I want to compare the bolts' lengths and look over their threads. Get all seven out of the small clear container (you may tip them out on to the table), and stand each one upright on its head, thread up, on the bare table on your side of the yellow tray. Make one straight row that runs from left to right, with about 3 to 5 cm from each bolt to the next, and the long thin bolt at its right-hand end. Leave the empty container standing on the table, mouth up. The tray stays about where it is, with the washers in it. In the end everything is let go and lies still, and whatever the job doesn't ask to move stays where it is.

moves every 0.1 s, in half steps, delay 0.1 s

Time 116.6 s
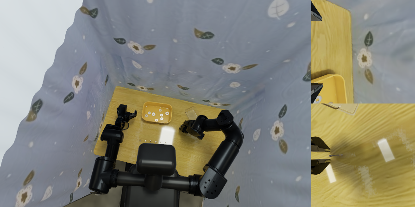C571 R554851315477596515445500417015e596721283 L453819349523558578596499472107e426785226

R496496501
R496498499
R496498501
R496498499
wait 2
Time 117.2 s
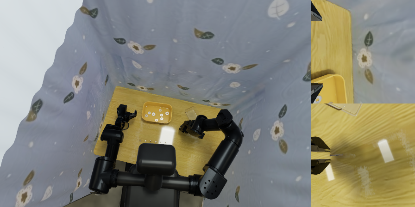C571 R553850315477596515445500417015e596721283 L453819349523558578596499472107e426785226

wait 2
R504502499
R510506497
R511508494
R515512494500500500500
R513514494
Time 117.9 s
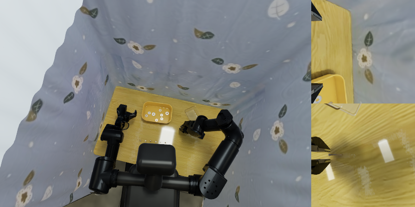C571 R554851314476596515446500416015e596721283 L453819349523558578596499472107e426785226

R513512494
R509512495
R508514497
R506516497
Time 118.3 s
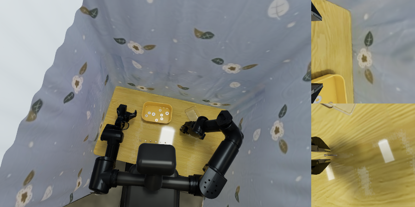C571 R556853314477596515445500416015e596723282 L453819349523558578596499472107e426785226

R504514497
R502510498
R502508500
R502506500
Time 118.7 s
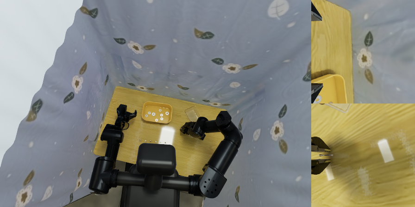C571 R556855313477596515445500416015e596724282 L453819349523558578596499472107e426785226

R502504500
R500504500
R500504502
R500504500
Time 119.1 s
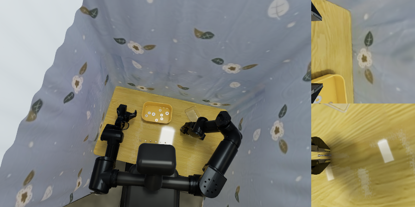C571 R556856314477596515445500416015e596725282 L453819349523558578596499472107e426785226

R500500500
hold
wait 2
R500502500500500500490
R500504500500500500490
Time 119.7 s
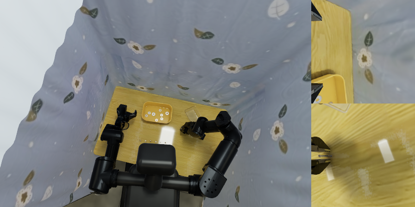C571 R556856314477596516445500416006e595725282 L453819349523558578596499472107e426785226

R500504498500500500495
R499502496
R499502496
R499504496
R499504496
R499502496
R499502496
R499502496
R499486496
R499470496
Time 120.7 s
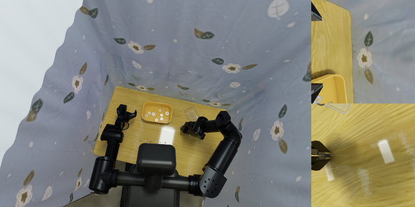C571 R556855313476596515446500416003e596724282 L453819349523558578596499472107e426785226

R502476502489546508500
R505490503478592513500
R503500504476604516500
R502502502476604518500
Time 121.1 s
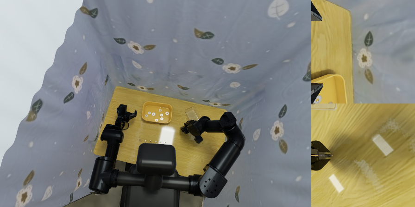C571 R555852314477596515411485457002e601725278 L453819349523558578596499472107e426785226

R504504499476604518500
R506504499474606516500
R506504499474606516500
R504502497476604518500
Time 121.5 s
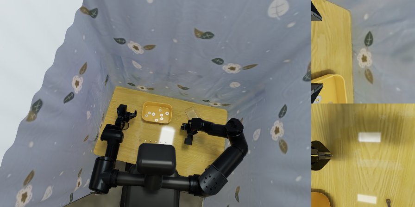C571 R556852314477596515411473536002e606731270 L453819349523558578596499472107e426785226

R503504491474604518500
R501504490474604518500
R499502492474604518500
R499502492474604518500
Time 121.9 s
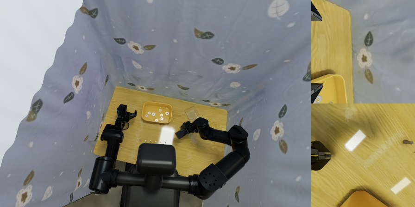C571 R556852314476596515469478592002e609737263 L453819349523558578596499472107e426785226

R499502496474604516500e500540470
R497502494474602518500e496544472
R495502495475604520500
R502502498474604516500
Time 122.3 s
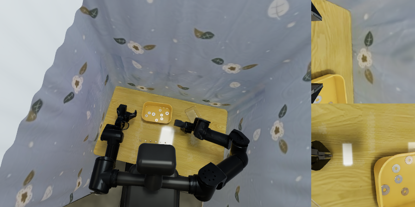C571 R555852313476596515546497589002e609744258 L453819349523558578596499472107e426785226

R485494510498564516500
R470488519523528517500
R465488493527518516500
R466490475527516516500
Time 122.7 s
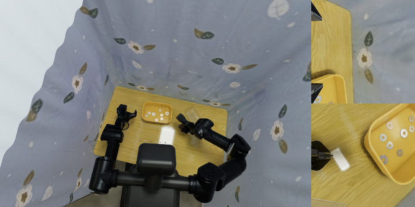C571 R550849318472590534573498568002e610749251 L453819349523558578596499472107e426785226

R465492455527514516500
R469496440527514516500
R469500426525514519500
R472506417523514517500
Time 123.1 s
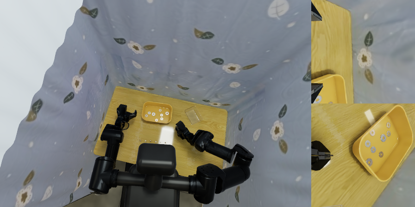C571 R542845311466575557581493558002e614750239 L453819349523558578596499472107e426785226

R485510438509506509500
R483512438510506511500
R479500442525512517500
R485516438510506511500
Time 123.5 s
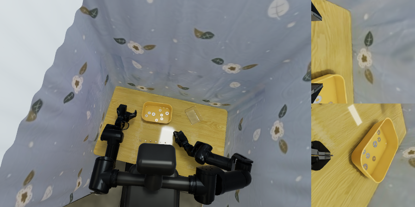C571 R538844301463560571586492551002e613753230 L453819349523558578596499472107e426785226

R485522438510506511500
R483506452522510515500
R486522444510506511500
R490522457512506510500
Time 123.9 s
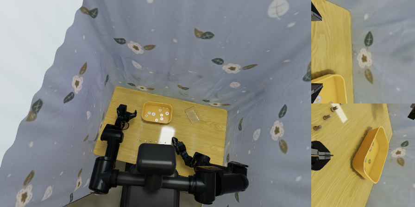C571 R535846290462550578588495546002e609759224 L453819349523558578596499472107e426785226

R491514469518506513500
R490522463514506512500
R496518476507504505500
R496518484507504507500
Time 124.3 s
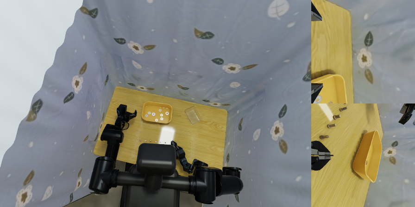C571 R533848285462538584591497542002e603766220 L453819349523558578596499472107e426785226

R497514494514504510500
R497520490511504508500
R497518492511504508500
R499514494507504505500e465524483
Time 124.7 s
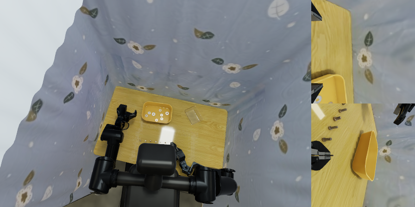C571 R532850285462526589592500539002e597771218 L453819349523558578596499472107e426785226

R499514494
R501510496
R502506498
R502506500
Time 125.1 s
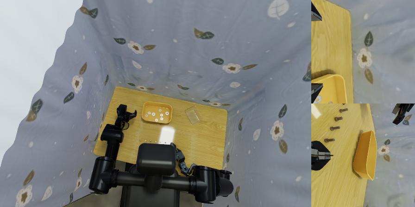C571 R532852284463526589592500538002e593773216 L453819349523558578596499472107e426785226

R502506500
R500504500
hold
hold
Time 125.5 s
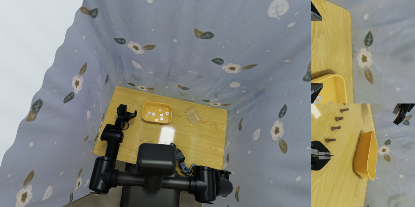C571 R532852284463526589592500538002e592774216 L453819349523558578596499472107e426785226

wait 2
R502502500500500500513
R502500500500500500513
R500500500500500500510
hold
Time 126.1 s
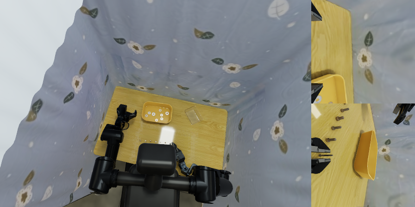C571 R532853284463526589592500538014e592774216 L453819349523558578596499472107e426785226

R501500496
R503498493
R511490476
R517480463
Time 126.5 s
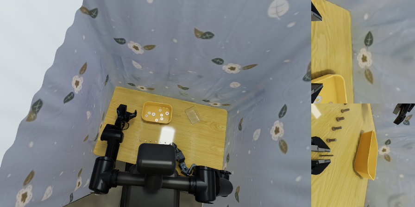C571 R533852283463525589592500538015e594772215 L453819349523558578596499472107e426785226

R518466455
R518452455
R515448463
R512446472
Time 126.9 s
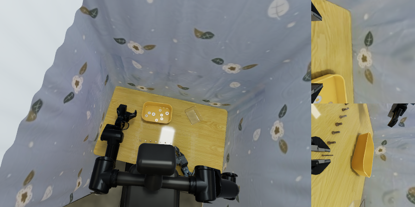C571 R536843275463525589593500538015e601767212 L453819349523558578596499472107e426785226

R506466485
R503490493
hold
hold
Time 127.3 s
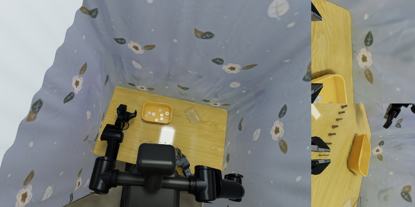C571 R537839273463525589592500538015e605763211 L453819349523558578596499472107e426785226

hold
hold
hold
hold
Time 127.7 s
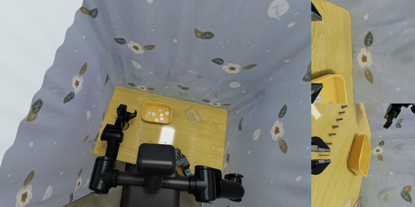C571 R537839273463526589592500538015e605763211 L453819349523558578596499472107e426785226

hold
hold
hold
hold
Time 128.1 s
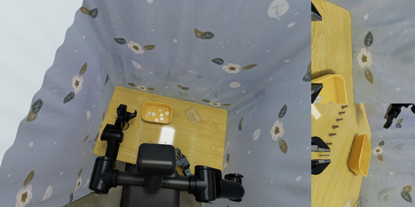C571 R537839273463526589592500538015e605763211 L453819349523558578596499472107e426785226

hold
hold
hold
hold
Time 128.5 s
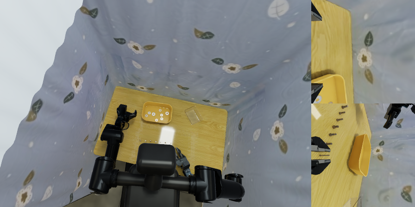C571 R537839273463526589592500538015e605763211 L453819349523558578596499472107e426785226

done
